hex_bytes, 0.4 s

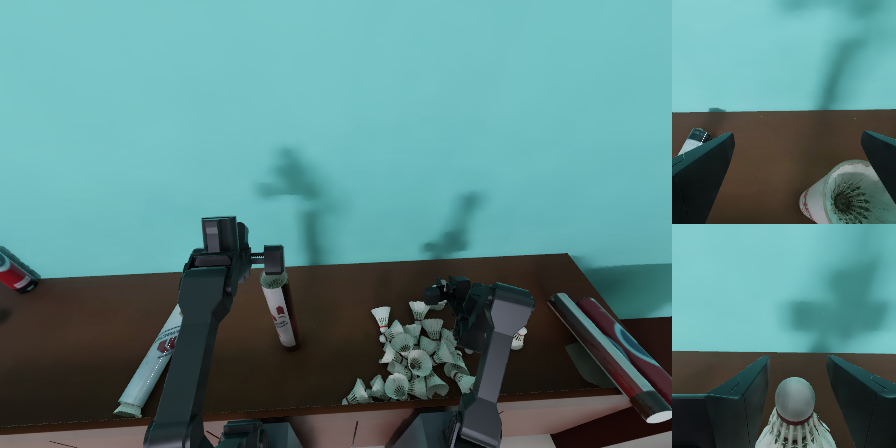R 362 842 561, -10 24 97, 100 1 10, 40. L -212 540 430, -7 64 77, 100 2 7, 86. Camera 983, 0 71 70, 100 1 0

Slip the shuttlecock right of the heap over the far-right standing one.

89B7ED71F80B63A7F88A6800800800800800800000
